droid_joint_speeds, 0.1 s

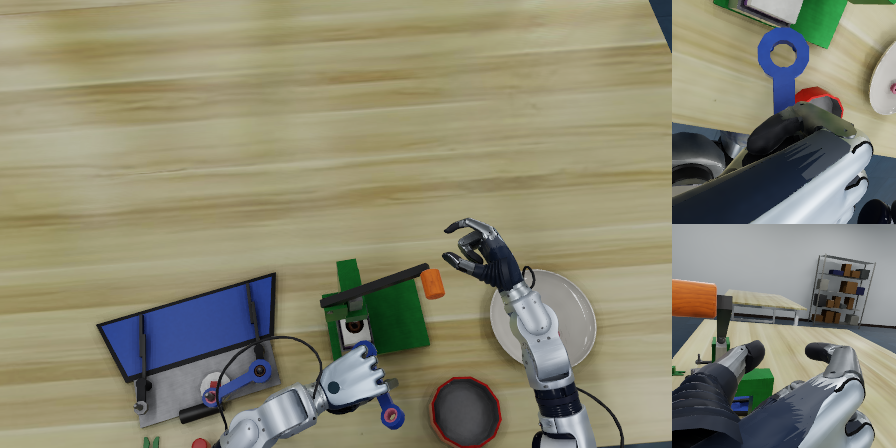R joints -29 -42 6 0 39 11 11, 378 -117 297, 17 97 14, 97 -19 13, 28, tips 12 74 136, 13 115 135, -1 78 86, -15 79 84, -29 84 78. L joints -14 42 -24 -38 38 -17 -31, 201 -7 170, 1 -42 -91, 44 -81 38, 16, tips -4 85 130, -7 114 131, 4 82 83, 18 84 81, 32 88 73. Camera 71 45 1030, 43 0 -90, -5 -100 -2

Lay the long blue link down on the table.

[0.45, 0.11, 0.12, -0.28, -0.27, -0.29, -0.25, 0.65, 0.000, 0.000, 0.000, 0.000, 0.000, 0.000, 0.000, 0.000, 0.000, 0.000, 0.000, 0.000, 0.000, 0.000, 0.000, 0.17, -0.01, 0.18, 0.00, -0.27, 0.15, 0.05, 1.00, 0.000, 0.000, 0.000, 0.000, 0.000, 0.000, 0.000, 0.000, 0.000, 0.000, 0.000, 0.000, 0.000, 0.000, 0.000]
